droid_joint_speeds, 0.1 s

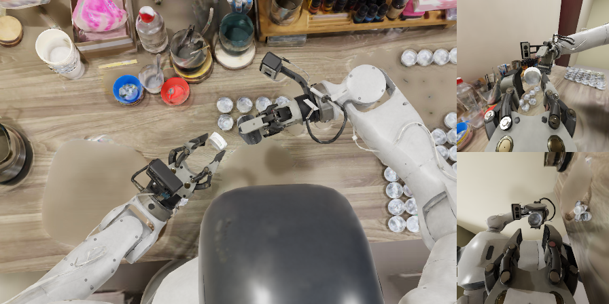R joints -42 -60 33 -68 47 -15 78, 357 8 226, -31 95 -1, 6 1 -100, 42. L joints 93 -48 -47 -105 70 2 38, 327 66 221, 68 -70 22, -71 -70 -4, 34. Camera 139 39 1342, 16 0 -99, -1 -100 0

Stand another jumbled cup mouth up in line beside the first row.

[-0.02, -0.07, 0.00, 0.10, 0.10, 0.00, 0.07, 0.64, -0.12, -0.21, 0.04, 0.26, 0.07, -0.05, 0.30, 0.74]
